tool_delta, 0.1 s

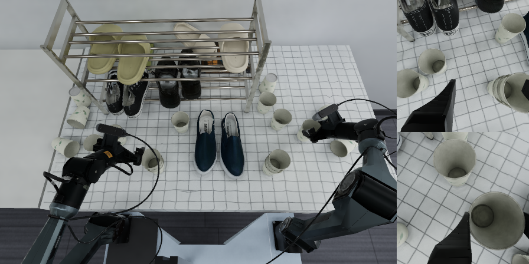R 425 768 353, -24 86 45, 88 -1 48, 72. L -248 683 250, 14 82 56, 97 1 -26, 98. Camera 869, -2 91 41, 100 2 0

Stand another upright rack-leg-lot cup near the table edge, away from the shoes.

R477483480500500501498 L504469508499500502501
